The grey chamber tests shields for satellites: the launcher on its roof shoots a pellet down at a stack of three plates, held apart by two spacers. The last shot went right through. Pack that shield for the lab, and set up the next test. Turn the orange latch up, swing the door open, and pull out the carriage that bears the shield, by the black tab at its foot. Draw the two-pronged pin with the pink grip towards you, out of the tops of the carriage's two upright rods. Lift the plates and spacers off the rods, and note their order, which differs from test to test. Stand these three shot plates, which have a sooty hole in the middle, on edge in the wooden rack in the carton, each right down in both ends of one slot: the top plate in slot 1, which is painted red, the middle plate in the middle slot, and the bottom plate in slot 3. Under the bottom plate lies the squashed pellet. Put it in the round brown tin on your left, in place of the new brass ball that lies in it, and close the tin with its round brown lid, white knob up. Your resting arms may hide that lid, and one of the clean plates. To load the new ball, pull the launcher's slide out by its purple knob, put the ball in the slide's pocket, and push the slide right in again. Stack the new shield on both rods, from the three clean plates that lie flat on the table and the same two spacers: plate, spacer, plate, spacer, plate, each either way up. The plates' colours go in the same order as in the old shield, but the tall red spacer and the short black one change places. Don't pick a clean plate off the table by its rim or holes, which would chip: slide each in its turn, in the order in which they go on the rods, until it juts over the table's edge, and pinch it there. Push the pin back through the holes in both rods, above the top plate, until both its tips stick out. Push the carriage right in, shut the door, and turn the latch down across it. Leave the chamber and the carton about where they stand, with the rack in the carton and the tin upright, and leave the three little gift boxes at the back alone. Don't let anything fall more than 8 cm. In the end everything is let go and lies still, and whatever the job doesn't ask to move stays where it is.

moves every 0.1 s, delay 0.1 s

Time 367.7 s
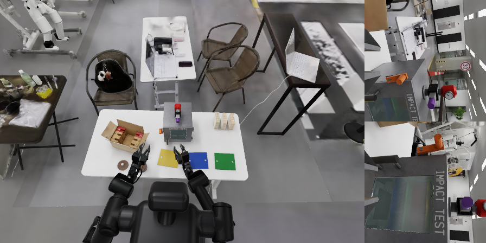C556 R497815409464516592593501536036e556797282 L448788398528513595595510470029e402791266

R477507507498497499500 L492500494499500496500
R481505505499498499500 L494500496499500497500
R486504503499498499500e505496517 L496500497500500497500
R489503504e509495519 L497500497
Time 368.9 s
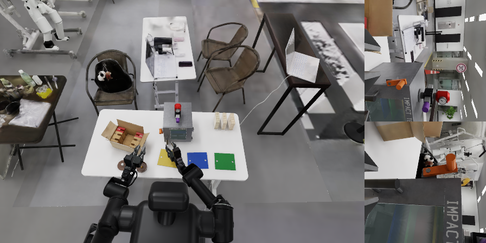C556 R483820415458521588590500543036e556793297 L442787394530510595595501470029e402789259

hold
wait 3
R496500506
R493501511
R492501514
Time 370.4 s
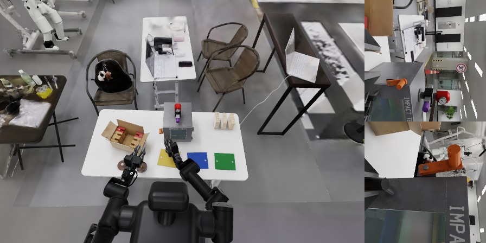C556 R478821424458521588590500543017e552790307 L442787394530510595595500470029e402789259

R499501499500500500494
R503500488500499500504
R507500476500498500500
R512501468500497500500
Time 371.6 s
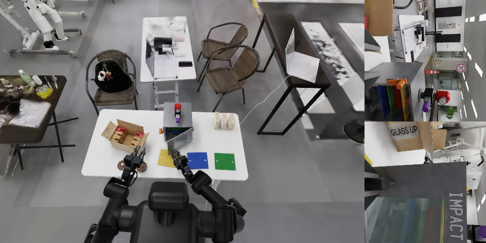C556 R492821399451520585587500550017e575790290 L442787394530510595595500470029e402789259

R527502484499498500500
R531502483
R529502486500499500500
R531502489500498500500
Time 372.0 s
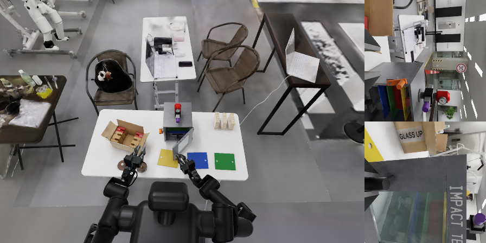C556 R503821391448521583585501553017e585785283 L442787394530510595595500470029e402789259

R535501490
R533502493500499499500
R533502496500499499500
R537501498500499499500e515488489
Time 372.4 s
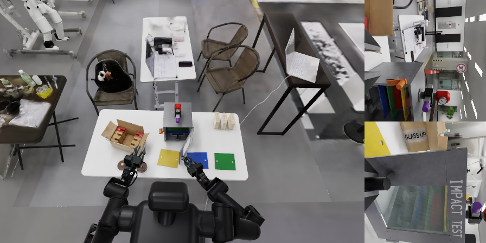C556 R514821387445520581583501556017e593780279 L442787394530510595595500470029e402789259

R535501500500499499500e512490490
R536501504500499500500
R539501506
R536501507500500499500
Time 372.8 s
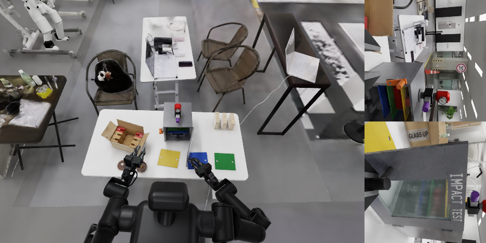C556 R526822386441520578580501560017e598776276 L442787394530510595595500470029e402789259

R535501510500499499500
R537501514
R534500514500500499500
R533500517500500499500
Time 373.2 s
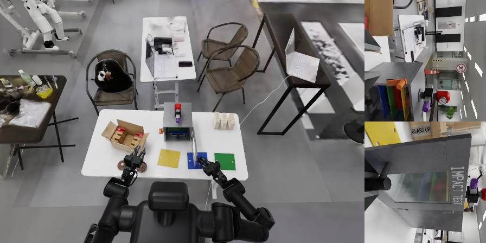C556 R539822388439521576578502562017e601772276 L442787394530510595595500470029e402789259

R535499520501499499500
R532499520
R528498522500500499500
R527498525500498500500
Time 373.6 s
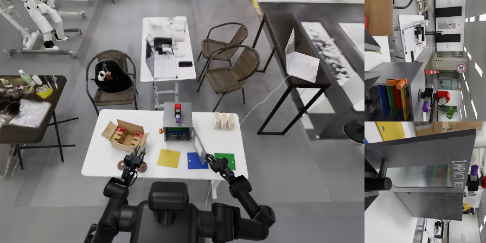C556 R551823394437521575576501564017e602772280 L442787394530510595595500470029e402789259

R526498525
R521498525501500500500
R518498523
R516497521501500500500
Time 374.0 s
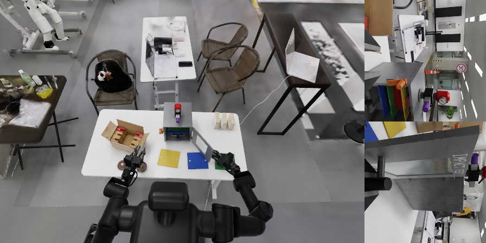C556 R560823403435522573575501567017e599773287 L442787394530510595595500470029e402789259

R512497517
R509497513501500500500
R507497511
R507497511
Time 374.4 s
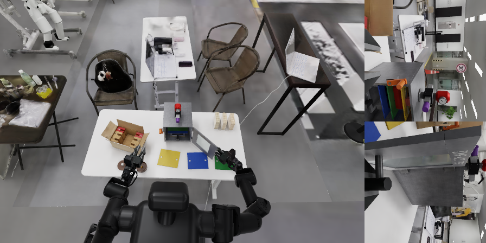C556 R563823408434521572574501568016e597774292 L442787394530510595595500470029e402789259

R506497510500500500500
R505497509
R505497509
R505497509501500500500
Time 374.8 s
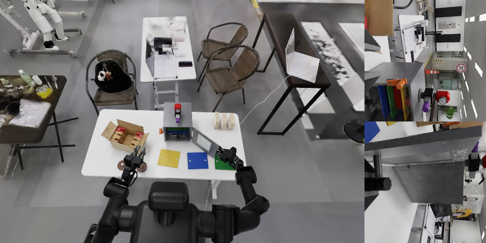C556 R565823411433522571573501568017e595775295 L442787394530510595595500470029e402789259

R505498509e492503509
R504498507
R503497504
R502497502
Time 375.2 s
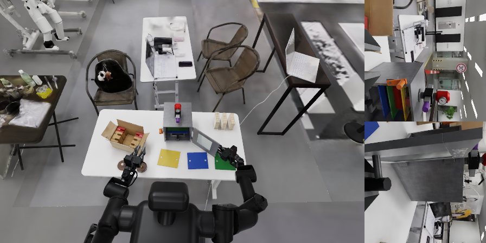C556 R566823413433522571573501569017e593775298 L442787394530510595595500470029e402789259

R502498502
R502498501
R502498501
R502498501
R502498501
R502498501
R501498501
R501498501
R501498501
R501498501
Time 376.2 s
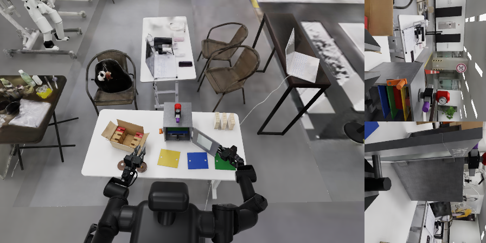C556 R566823413433522571573501568017e593775298 L442787394530510595595500470029e403789259

R501498501
R501498501
R501498501
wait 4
R501499501500500500514 L509507506498499500500
R501499501500500500510 L518513511496497500500
R497504498500499500507 L525515515495497500500
R495504497 L528516516495497501500
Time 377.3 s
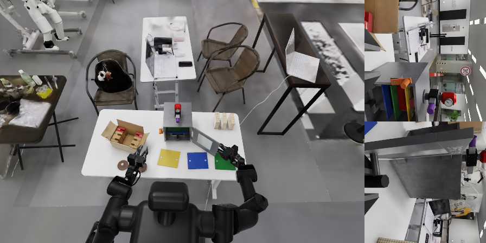C556 R568821414434521572574500568026e593775298 L447792396527515595596499473029e405791263

R496504498 L528515517495497501500
R497503498 L529516516495497500506e511509527
R498503498 L528515517495497500506e509507528
R499503498 L529517517495498501500
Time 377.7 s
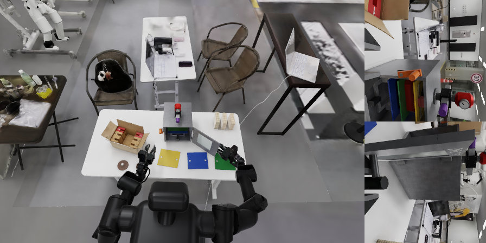C556 R567821414433520572573500568026e593775298 L457799403521523595598498478032e412796272

R499503499 L518508511
R503501495 L518510510497498500500
R508499492 L521515515495496501500e510503525
R512498491 L529517517495497501500e511502531
